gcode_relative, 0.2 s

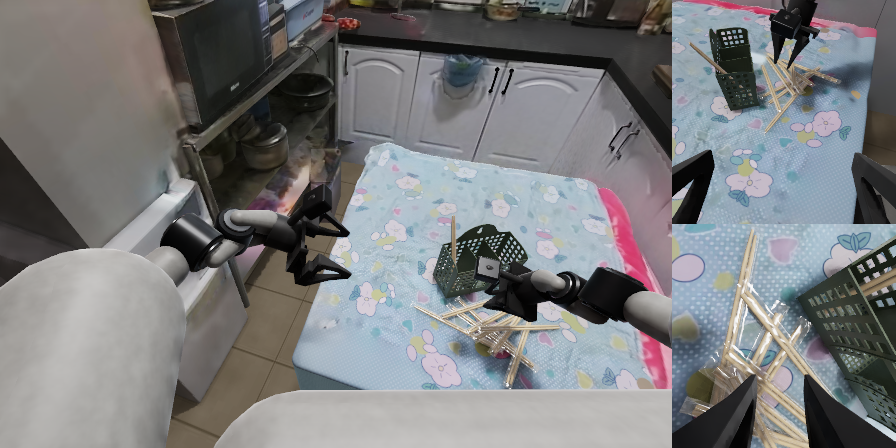R 446 -274 111, 33 33 -88, 92 -34 21, 30. L 433 43 283, 1 -89 -45, -100 0 -1, 89. Base. Camera 64 58 730, 70 0 -71, 0 -100 0

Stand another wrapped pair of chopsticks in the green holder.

T1 G91 G1 X-9.1 Y-10.5 Z-6.9 A-5.5 B3.9 C5.0 S30.4
